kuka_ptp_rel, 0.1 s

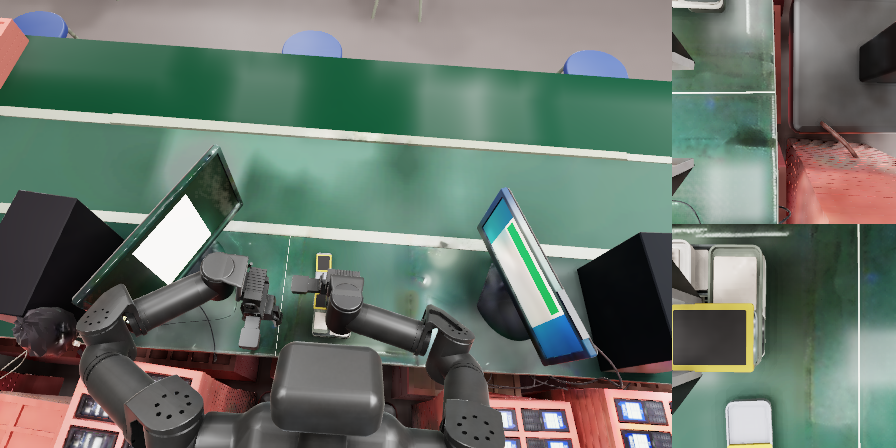R joints -42 -14 79 -95 30 75 73, 368 9 91, 0 9 -100, 100 1 0, 47. L joints -48 54 -76 -105 -30 -40 -78, 287 200 132, -17 0 -99, 0 100 0, 66. Camera 57 -6 1314, 42 2 -91, 8 -100 2

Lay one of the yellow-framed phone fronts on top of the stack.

R: PTP_REL {A1 0.07, A2 0.02, A3 -0.03, A4 -0.02, A5 0.19, A6 0.03, A7 0.09}
R: GRIP(29.6)
L: GRIP(67.3)
